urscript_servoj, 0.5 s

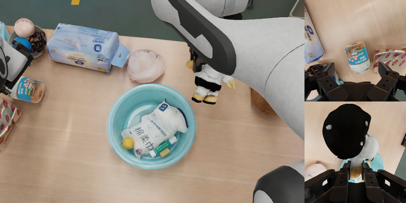R joints 11 21 14 -100 -1 95 49, 483 -24 224, -42 -10 -90, -84 -35 42, 19. L joints 28 -5 -1 -150 0 144 91, 386 443 151, 0 0 -100, -94 33 0, 85. Camera 142 27 1020, 27 5 -96, 18 -98 0
servoj([0.1912, 0.3701, 0.2516, -1.7433, -0.0092, 1.6662, 0.8487]) # right
rq_move(199) # right
servoj([0.4845, -0.0925, -0.0188, -2.6138, -0.0030, 2.5210, 1.5896]) # left
rq_move(0) # left

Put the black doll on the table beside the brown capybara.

servoj([0.1940, 0.6593, 0.1962, -1.4590, -0.0443, 1.4568, 0.9127]) # right
rq_move(255) # right
